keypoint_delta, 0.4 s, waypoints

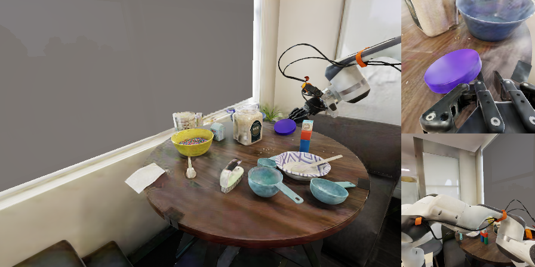R 381 346 893, -84 54 8, 10 0 100, 22. Camera 374, -3 38 93, 100 9 0

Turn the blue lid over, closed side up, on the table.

R528489494504503502502504493
